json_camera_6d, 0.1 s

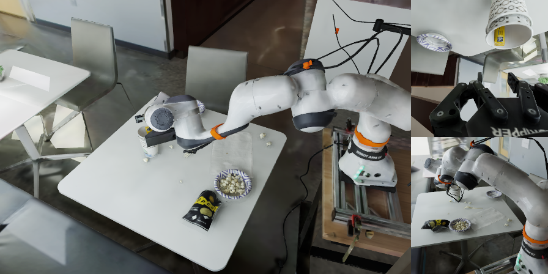R -223 -90 1266, -27 -9 96, -94 26 -24, 52. Camera 997, 0 -74 -67
{"arm": {"position": [-0.223, -0.090, 1.266], "rotation": [0.224, 0.963, 0.152, -0.937, 0.255, -0.237], "gripper": 0.052}}

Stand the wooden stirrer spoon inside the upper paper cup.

{"arm": {"position": [-0.200, -0.084, 1.266], "rotation": [0.442, 0.879, -0.178, -0.872, 0.374, -0.317], "gripper": 0.052}}
